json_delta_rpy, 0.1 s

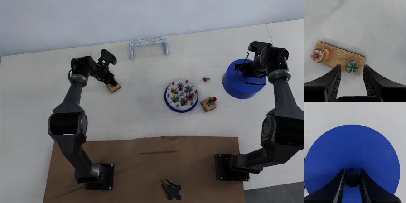R 359 -380 201, 25 -7 -96, -22 -97 1, 21. L 433 229 104, 23 -20 -95, -68 -74 -1, 37. Camera -11 44 991, 33 -1 -95, -7 -100 -1

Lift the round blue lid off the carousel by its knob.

{"right": {"position": {"x": 0.9, "y": -15.1, "z": -4.3}, "rotation": {"roll": 0.0, "pitch": -0.1, "yaw": -2.2}, "grip": 0.07}, "left": {"grip": 0.38}}
